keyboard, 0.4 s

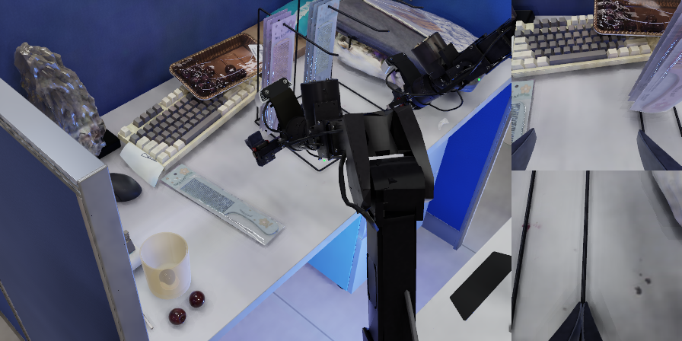R 310 831 1057, -50 78 37, 75 17 64, 4. L 22 736 865, -57 51 64, 74 -2 67, 87. Camera 843, 0 70 72, 100 0 0

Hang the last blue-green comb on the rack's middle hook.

R> x4 L> a34 f12 s25 k9 l9
